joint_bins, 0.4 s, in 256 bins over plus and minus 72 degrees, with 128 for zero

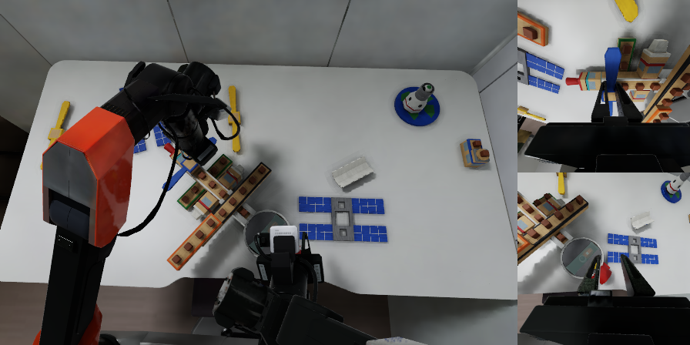R joints 67 116 -62 18 -51 52, 243 -38 123, 75 -12 -65, 7 -96 25, 32. L joints -21 141 -124 69 0 17, 411 179 79, 0 -1 -100, -60 -80 1, 13. Camera 178 23 690, 32 2 -95, 8 -100 0

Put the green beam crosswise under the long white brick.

128 128 128 128 128 128 88 128 128 129 127 128 128 0
